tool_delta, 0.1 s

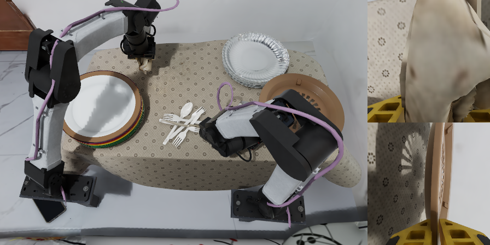R 261 703 313, 84 29 46, 25 -96 14, 6. L -139 714 579, 0 97 24, 100 0 -1, 32. Camera 784, 0 91 42, 100 0 0

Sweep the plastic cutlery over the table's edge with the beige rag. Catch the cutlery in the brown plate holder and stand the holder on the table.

R500500500500500500494 L499500504500499500468
